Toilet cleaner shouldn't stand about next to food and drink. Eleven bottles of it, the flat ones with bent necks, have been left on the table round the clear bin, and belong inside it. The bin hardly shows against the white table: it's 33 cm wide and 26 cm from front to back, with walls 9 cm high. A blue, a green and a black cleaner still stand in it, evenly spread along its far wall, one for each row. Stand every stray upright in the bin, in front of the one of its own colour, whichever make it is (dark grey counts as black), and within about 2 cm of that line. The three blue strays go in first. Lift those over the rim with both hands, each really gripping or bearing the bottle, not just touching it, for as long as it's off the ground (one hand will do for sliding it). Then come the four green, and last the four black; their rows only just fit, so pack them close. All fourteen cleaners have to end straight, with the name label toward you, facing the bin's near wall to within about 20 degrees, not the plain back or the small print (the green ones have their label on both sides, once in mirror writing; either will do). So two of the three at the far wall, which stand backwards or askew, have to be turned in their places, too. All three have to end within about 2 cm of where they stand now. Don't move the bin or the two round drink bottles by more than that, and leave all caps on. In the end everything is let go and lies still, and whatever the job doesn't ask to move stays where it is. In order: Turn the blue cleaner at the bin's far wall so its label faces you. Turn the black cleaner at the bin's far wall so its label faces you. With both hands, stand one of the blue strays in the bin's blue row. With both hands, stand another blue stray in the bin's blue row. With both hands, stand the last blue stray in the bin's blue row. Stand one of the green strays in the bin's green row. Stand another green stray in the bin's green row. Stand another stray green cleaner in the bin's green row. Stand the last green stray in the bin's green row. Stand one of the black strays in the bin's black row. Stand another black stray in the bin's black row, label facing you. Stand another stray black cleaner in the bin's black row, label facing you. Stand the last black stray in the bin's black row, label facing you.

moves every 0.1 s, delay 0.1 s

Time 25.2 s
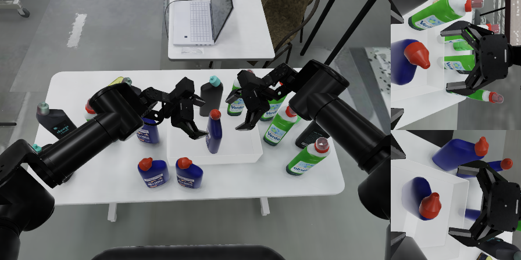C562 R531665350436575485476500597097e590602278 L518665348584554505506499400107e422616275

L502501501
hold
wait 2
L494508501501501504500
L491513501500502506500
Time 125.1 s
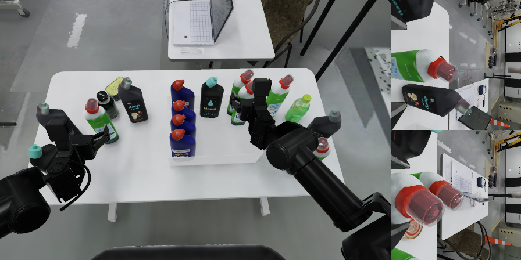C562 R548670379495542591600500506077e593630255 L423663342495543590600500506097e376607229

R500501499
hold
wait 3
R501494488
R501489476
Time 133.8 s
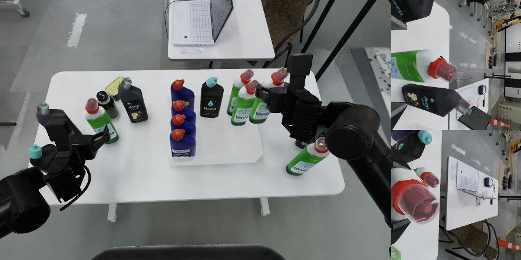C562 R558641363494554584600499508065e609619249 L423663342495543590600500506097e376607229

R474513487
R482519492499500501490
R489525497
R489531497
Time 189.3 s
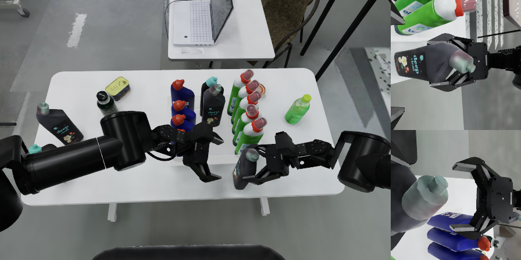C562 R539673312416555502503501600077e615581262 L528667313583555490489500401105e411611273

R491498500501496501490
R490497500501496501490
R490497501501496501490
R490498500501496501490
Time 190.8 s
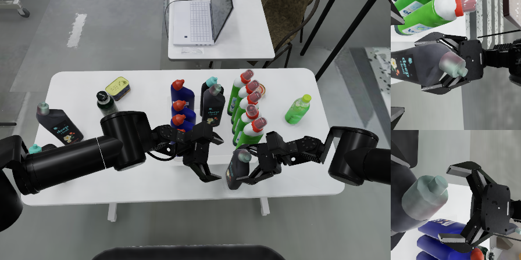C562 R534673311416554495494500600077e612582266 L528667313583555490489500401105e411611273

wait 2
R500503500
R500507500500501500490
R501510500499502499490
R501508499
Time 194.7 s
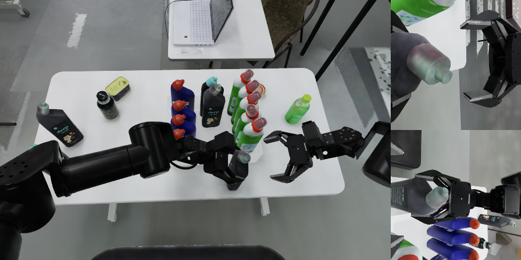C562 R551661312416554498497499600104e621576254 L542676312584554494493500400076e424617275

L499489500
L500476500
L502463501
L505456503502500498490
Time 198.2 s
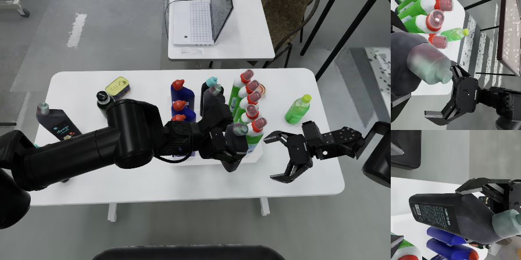C562 R551661312416554498497499600104e621576254 L535648322580555524529500404076e413610274

L488495512500482500490
L489495512500481500490
L490496511500482500490e505517492
L493496508500485500490e508517493
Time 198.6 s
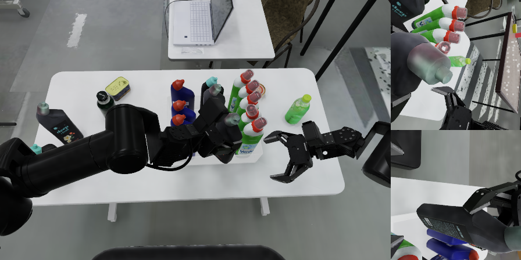C562 R551661312416554498497499600104e621576254 L529645328570555546554501416076e413614272

L496498505499488499490
L497498504499491499490
L496499506500489500490
L495498509500486500490
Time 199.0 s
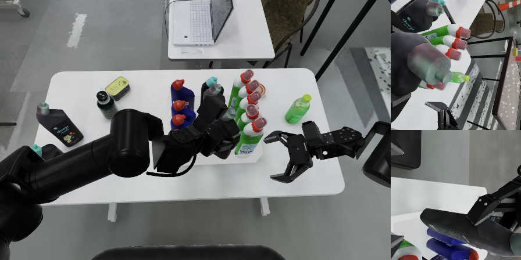C562 R551661312416554498497499600104e621576254 L526644331561555558569500427076e416619270

L496501511500484500490
L495504514500482500490
L496509517499482500490
L497513519499482500490
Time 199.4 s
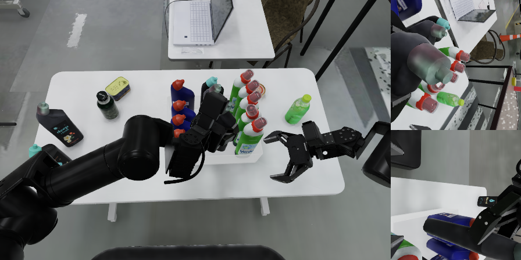C562 R551661312416554498497499600104e621576254 L524644337545554571585500447076e422624269

L498518524500481500490
L499522526500481500490
L501527524499484501490
L503529523499486501490
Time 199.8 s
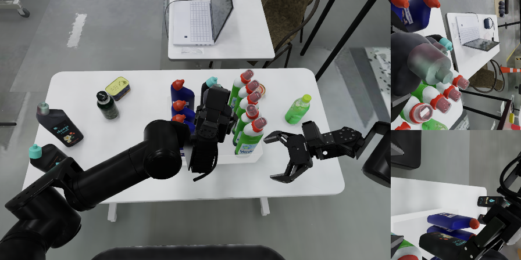C562 R551661312416554498497499600104e621576254 L522650348524554581596499472076e432628268

L502523518499490501490
L502518511499493501490
L502519512500494501490
L502524513500495501490e513496504
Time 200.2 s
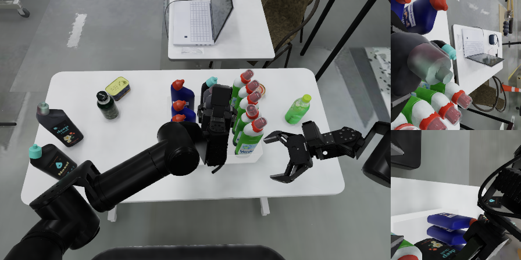C562 R551661312416554498497499600104e621576254 L522658356512554583599499486076e441630268

L502528512500497501490e509495504
L500524511
L500518508
L500515505
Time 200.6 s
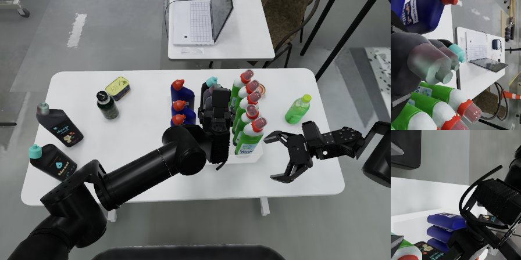C562 R551661312416554498497499600104e621576254 L522667361509555583600499490076e445629269

L501514504
L501513502
L501510501e502496504
L501508500e501495504
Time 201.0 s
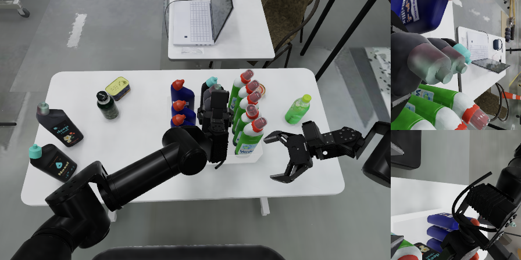C562 R551661312416554498497499600104e621576254 L522672363509555583600498491076e447629269

L500507501
L499508501
L500509500
L502507499
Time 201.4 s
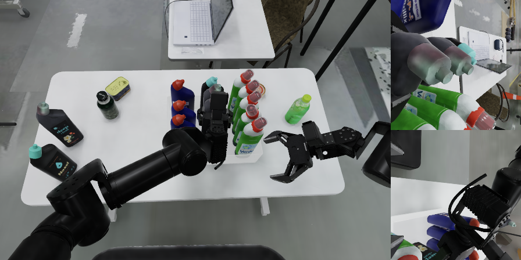C562 R551661312416554498497499600104e621576254 L522675364508555583600499491076e447628270

L501505498
L501504498e500497503
L501504498500500501514e500497503
L500504498500501502514
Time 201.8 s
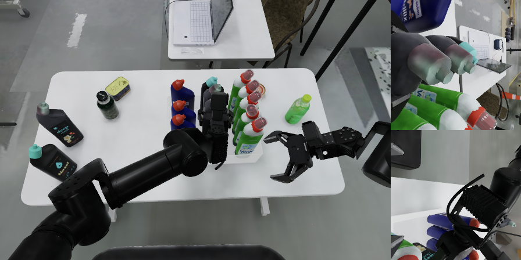C562 R551661312416554498497499600104e621576254 L522675364509554584600498491076e448628270

L499504498500501502512
L499504498
L499503498
L499502499
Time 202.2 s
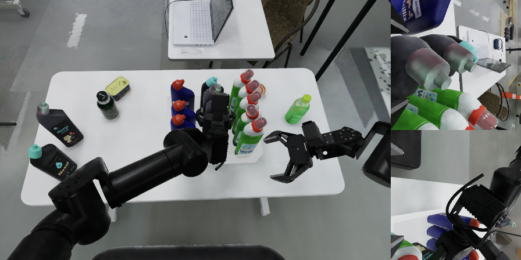C562 R551661312416554498497499600104e621576254 L523675364509554584600499490089e448627270

L500501499
hold
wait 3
L498493489
L497485477
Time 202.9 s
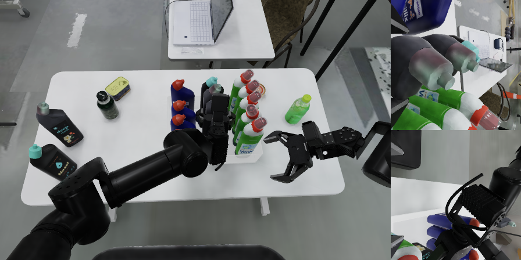C562 R551661312416554498497499600104e621576254 L522674363508554584600500491089e446628270

L498486475
L499489479
L496492479500499500500
L495494477500497500500
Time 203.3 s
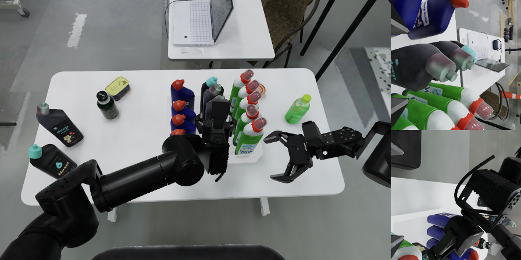C562 R551661312416554498497499600104e621576254 L521669354508554584600500491089e441629269

L495498478500497500500
L496500481500497499500
L492501477500496500500
L489500472500495500500
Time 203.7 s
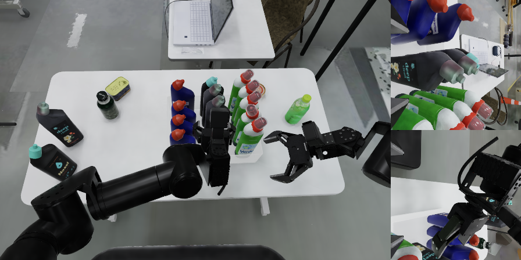C562 R551661312416554497497499600104e621576254 L519668346503553584600500496089e438632266

L485501470501494499500
L480502470502493500500
L479503469501493500500
L476503473501493500500
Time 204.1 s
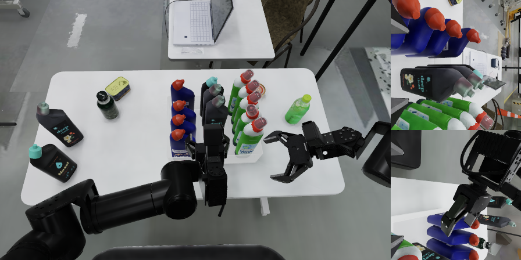C562 R551661312416554497497499600104e621576254 L512667335495551586600500506089e433637260

L471504477502492500500
L468505479503491500500e493530450
L479507484500494499500
L477509488499494500518
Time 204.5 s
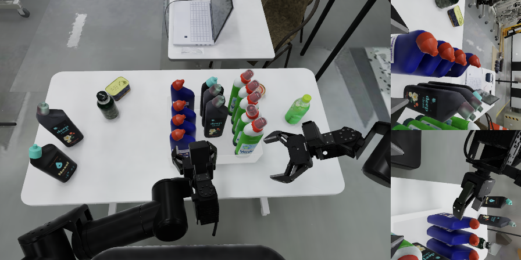C562 R551661312416554497497499600104e621576254 L501667326485547587599500517089e429644248

L468504493502493501518e490510472
L463506491502492501513
L475506493501494500500
L475504496502494500500e495507475
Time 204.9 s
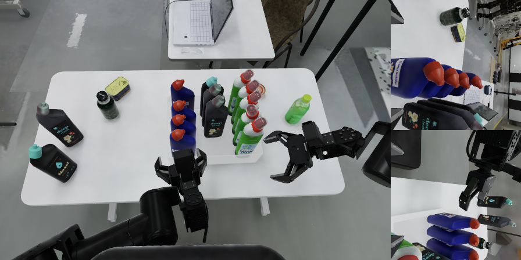C562 R551661312416554497497499600104e621576254 L490669323477545586597500526107e426648237

L468504498503493501500e494508470
L462508496502492501500
L474506497501495501500
L474504498502495501500e498504476
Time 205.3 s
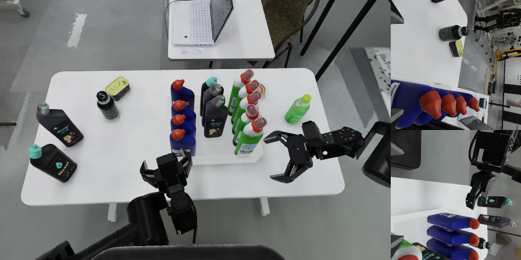C562 R551661312416554497497499600104e621576254 L478670322469541585594500535107e423649229

L468503499503493501500e499505470
L462509496502492501500
L475506497502495501500
L474504498502495501500e502503477
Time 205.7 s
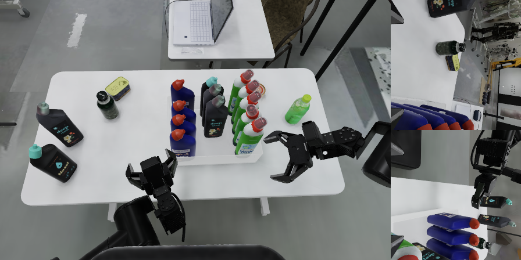C562 R551661312416554497497499600104e621576254 L465671321460537584590500543107e421650219

L467504498502493501500e505504472
L461508495501491501500
L474505497501494501500
L473504498501495502500e505501482
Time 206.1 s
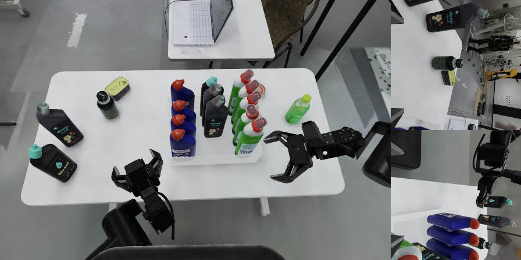C562 R551661312416554497497499600104e621576254 L454672320453534582587499550107e421651213

L466503498502493502500e507502478
L461506495501491501500
L474504497501494501500
L474503497500494501500e505500488
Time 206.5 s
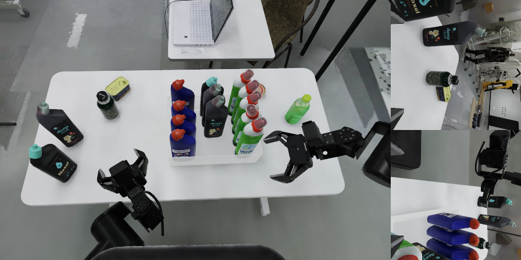C562 R551661312416554497497499600104e621576254 L442673319445531578582499558107e422651207

L467502496501492501500e507501485
L461503495501490501500
L474503496500494501500
L473502496500494501500
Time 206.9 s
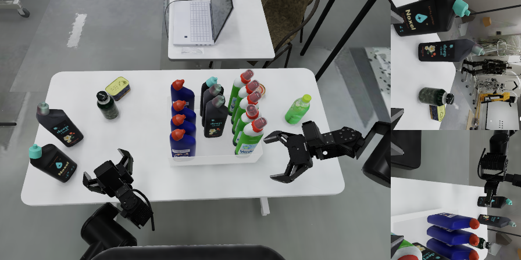C562 R551661312416554497497499600104e621576254 L431673318437529572576499566107e423651203

L466501495500492501500e504500491
L460500495500490501500e506501491
L474502495500493500500
L474501496500493501500
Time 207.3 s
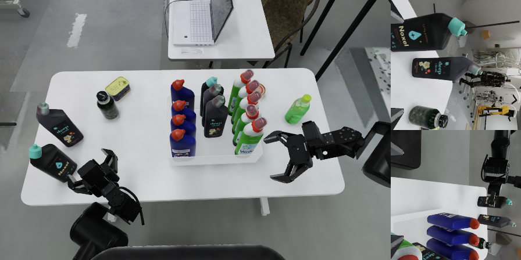C562 R551661312416554497497499600104e621576254 L418673316430528566568499573107e423651201

L471501495499492500500
L470499496499493500500
L476499496500494501500
L484499497500496501500e506501497
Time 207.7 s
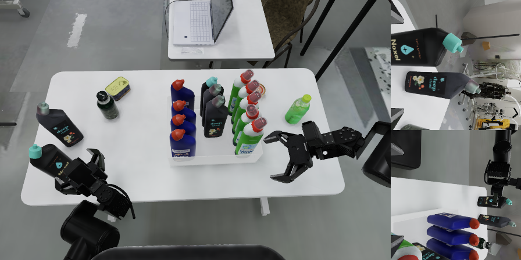C562 R551661312416554497497499600104e621576254 L408672315424528559561499579107e423651201

L487501497500497500500e507502497
L487501497499496500500
L487500498499497500500
L490500498500497500500
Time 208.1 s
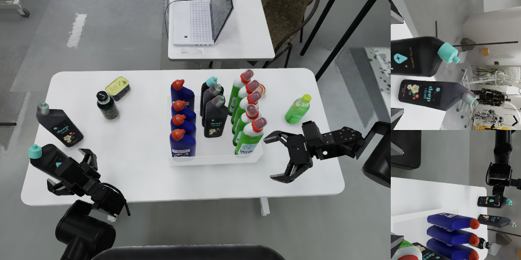C562 R551661312416554497497499600104e621576254 L403672314421528555557500582107e424651201

L491500498
L491500498500498500500
L490500499500498500500
L491501499500498501500
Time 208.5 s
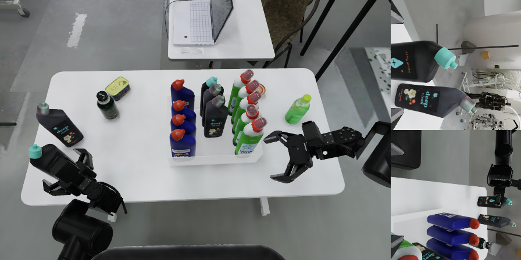C562 R551661312416554497497499600104e621576254 L400672314420528553555499583107e424651201

L494501499
L497500499
L498500499
L498500499
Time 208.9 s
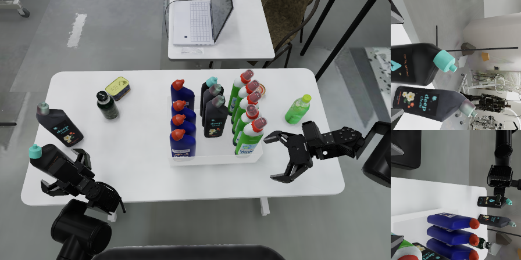C562 R551661312416554497497499600104e621576254 L399672313419527552554500584107e424651201

L498500500
L498500500
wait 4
L490503506
L481506512
L474508517
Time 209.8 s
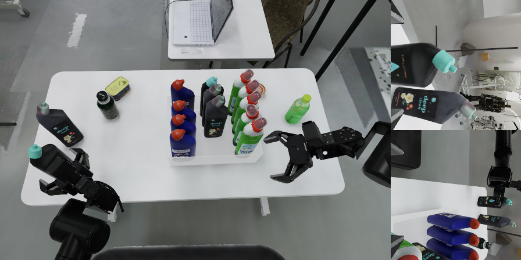C562 R551661312416554497497499600104e621576254 L396673315419527552554500584107e423651202

L472509519
L476507516
L481504512
L491502507500499499460
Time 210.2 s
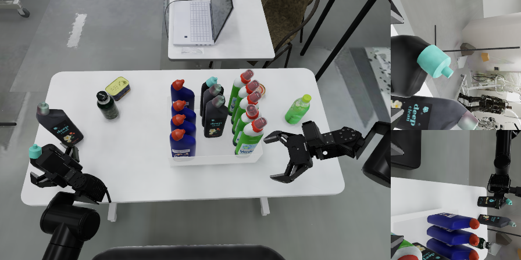C562 R551661312416554497497499600104e621576254 L386677321419527552554500584107e421651207

L497500503500499499460
L500500501500500500460
L500501499500500500460
L501501499500500500460
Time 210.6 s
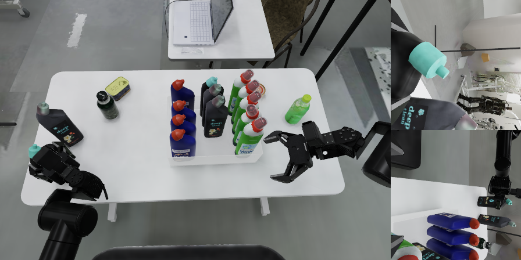C562 R551661312416554497497499600104e621576254 L384676322419527551553500585081e420651209

L501501500500500500460
L501495500
L500488500
L500475500
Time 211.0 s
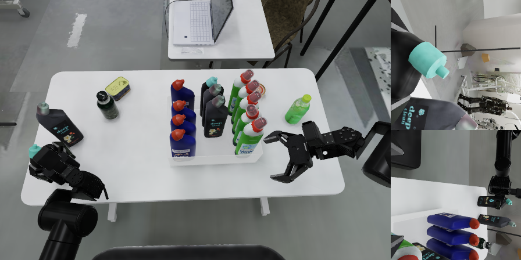C562 R551661312416554497497499600104e621576254 L385676322419528551553500585081e420650209

L498463501
L498453503
L498450502
L498452503
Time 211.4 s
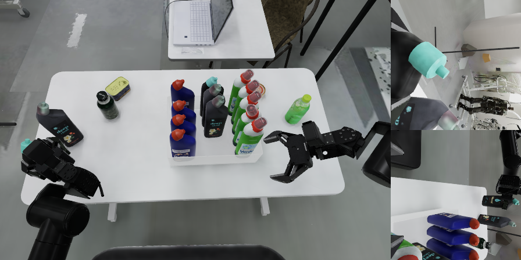C562 R551661312416554497497499600104e621576254 L385665321419529551553502585081e417649208

L498457503e504502506
L499474502e508503504
L499486502
L499493501
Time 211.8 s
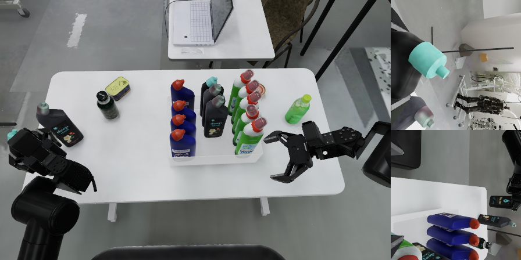C562 R551661312416554497497499600104e621576254 L385654322419528551553501585081e417649209

L499493501
L499493502
L499493502
L499494501
L499496500
L500498500
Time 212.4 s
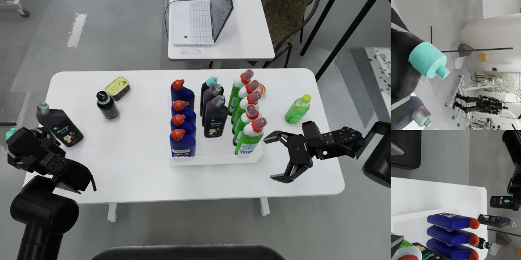C562 R551661312416554497497499600104e621576254 L384652322419528551553500585081e417650210

hold
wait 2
L510498501500503500490
L520496501500506500490
L531495500499509500490
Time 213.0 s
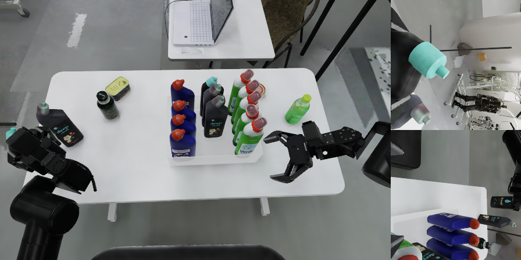C562 R551661312416554497497499600104e621576254 L386651322420527553555499583081e418650209

L536495499499510500490e508502491
L534496500499510500490e510503492
L534497499499509499490
L536495499499509499490
